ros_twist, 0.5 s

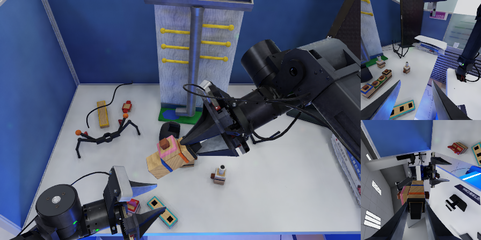R 235 -28 356, -26 86 -44, -6 -47 -88, 31. L 214 42 194, 35 -93 -14, -92 -37 17, 58. Camera -2 2 703, 65 -3 -76, -3 -100 1

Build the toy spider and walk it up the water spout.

right_twist: {linear: {x: 0.014, y: -0.067, z: -0.124}, angular: {x: -0.33, y: 0.20, z: -0.13}}
right_gripper: {position: 0.000}
left_twist: {linear: {x: -0.034, y: -0.008, z: -0.075}, angular: {x: 0.38, y: 0.07, z: -0.11}}
left_gripper: {position: 0.058}
